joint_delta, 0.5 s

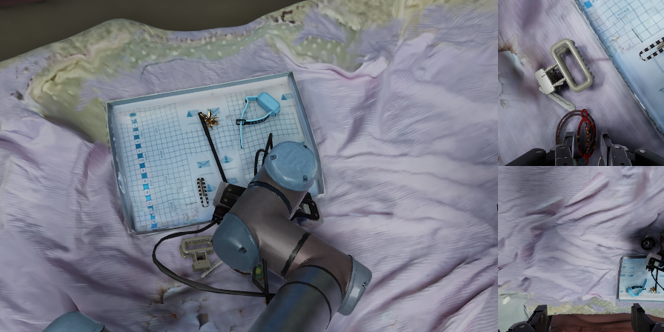R joints 45 -127 111 -94 -69 -40, 375 -333 456, 48 2 -88, 0 100 2, 88. L joints 45 -61 102 -117 -84 75, 491 18 47, -11 23 -97, 86 -47 -21, 32. Camera 126 94 1396, 36 -8 -93, -21 -98 0

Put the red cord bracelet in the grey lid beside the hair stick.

L502509504490499491497
